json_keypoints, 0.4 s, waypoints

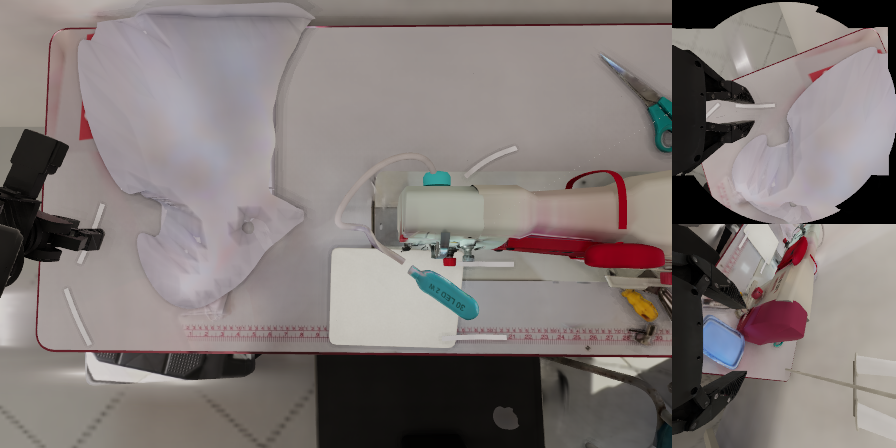R 262 -441 204, 74 32 -59, 38 -92 -2, 108. L 345 603 61, 6 0 -100, -34 -94 -2, 35. Camera 301 194 850, 7 3 -100, 1 -100 -3
{"right": {"points": [173.4, -479.3, 275.7, 237.8, -382.0, 205.8, 286.4, -500.4, 202.9]}, "left": {"points": [338.0, 602.9, 180.8, 335.5, 576.6, 60.5, 354.5, 628.6, 61.5]}}

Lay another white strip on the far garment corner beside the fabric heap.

{"left": {"points": [339.7, 610.2, 176.4, 337.2, 583.6, 56.1, 356.0, 635.9, 57.0]}}
